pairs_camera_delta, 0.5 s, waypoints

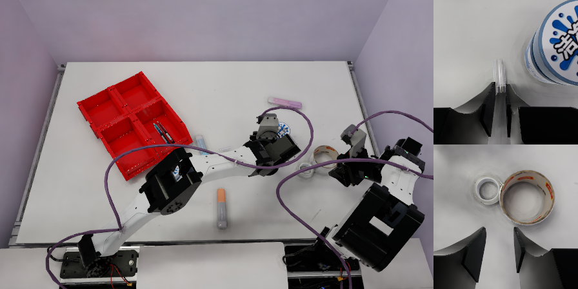R 349 70 961, -53 -19 83, 75 -57 34, 33. L 140 16 1077, 0 -39 92, 100 2 0, 14. Camera 953, 1 -51 -86

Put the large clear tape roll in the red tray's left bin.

R: position x=+0 y=+0 z=+0 grip=-1 | L: position x=-43 y=-42 z=-56 rotation rx=-2.6 ry=-2.8 rz=-5.2 grip=-14
